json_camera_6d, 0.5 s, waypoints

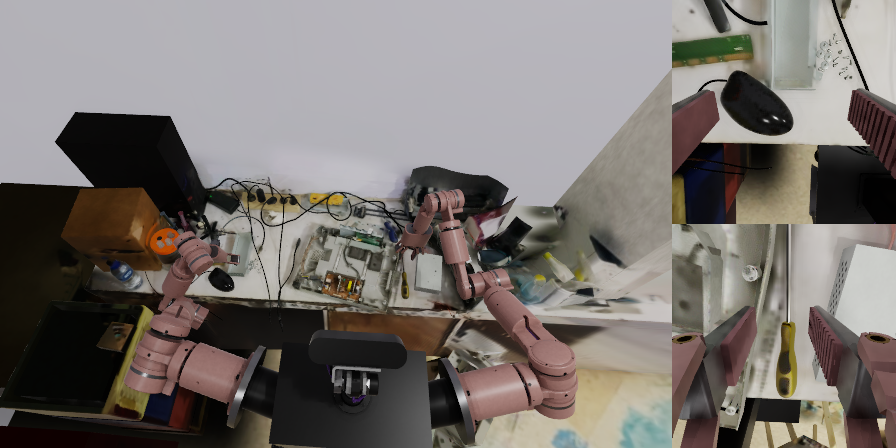R 258 118 1310, -5 54 84, 100 6 2, 37. L -389 133 1245, 1 28 96, 100 3 -2, 81. Camera 1254, 0 -55 -84
{"right": {"position": [0.258, 0.118, 1.310], "rotation": [0.040, -0.840, 0.541, 0.998, 0.059, 0.018], "gripper": 0.037}, "left": {"position": [-0.389, 0.133, 1.245], "rotation": [0.033, -0.961, 0.275, 0.999, 0.029, -0.016], "gripper": 0.081}}

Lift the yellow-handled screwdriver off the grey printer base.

{"right": {"position": [0.262, 0.126, 1.319], "rotation": [0.034, -0.840, 0.542, 0.998, 0.054, 0.022], "gripper": 0.025}, "left": {"position": [-0.389, 0.133, 1.245], "rotation": [0.032, -0.961, 0.274, 0.999, 0.029, -0.015], "gripper": 0.081}}
